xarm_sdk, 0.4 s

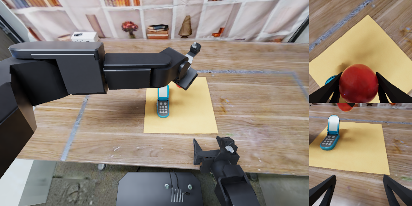R 349 -149 77, 89 10 -44, 11 -99 0, 79. L 572 -80 131, 37 -32 -87, -67 -74 -1, 55. Base. Camera 222 23 545, 51 1 -86, 0 -100 -1
right.set_servo_cartesian([349.0, -149.0, 77.3, -179.5, -63.9, 6.2])
right.set_gripper_position(671)
left.set_servo_cartesian([572.1, -80.3, 131.3, -179.3, -29.5, -42.3])
left.set_gripper_position(468)
base.move(0.0, 0.0, 0.0)

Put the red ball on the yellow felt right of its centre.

right.set_gripper_position(679)
left.set_servo_cartesian([561.1, -124.6, 96.2, -180.2, -29.3, -45.5])
left.set_gripper_position(382)
